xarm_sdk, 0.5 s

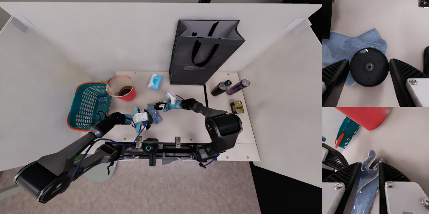R 307 10 53, 7 91 -42, 65 -36 -67, 29. L 202 67 57, 11 -57 -82, -99 -14 -3, 71. Camera 110 -25 690, 28 0 -96, 1 -100 0
right.set_servo_cartesian([306.6, 9.7, 53.0, -121.9, -37.8, 16.2])
right.set_gripper_position(264)
left.set_servo_cartesian([202.1, 67.1, 56.9, -177.6, -35.1, -83.4])
left.set_gripper_position(638)

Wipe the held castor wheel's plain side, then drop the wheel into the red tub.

right.set_servo_cartesian([302.2, 7.4, 41.8, -123.6, -36.8, 17.4])
right.set_gripper_position(250)
left.set_servo_cartesian([244.5, 69.3, 57.2, -177.8, -35.0, -81.7])
left.set_gripper_position(499)
